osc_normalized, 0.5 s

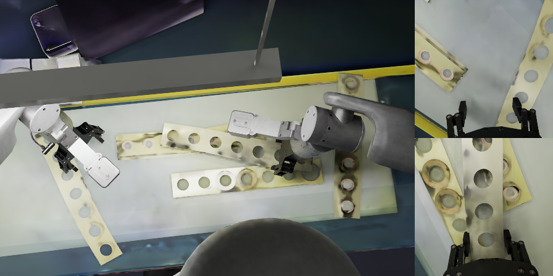R 304 -114 41, 5 20 -98, 96 -28 -1, 51. L 340 280 49, -13 -13 -98, -70 71 0, 70. Camera 113 51 1118, 21 -2 -98, -9 -100 0

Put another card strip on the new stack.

[0.091, 0.332, -0.014, -0.002, 0.003, 0.284, -0.25, -0.015, 0.209, 0.005, 0.008, 0.002, -0.303, -0.99]
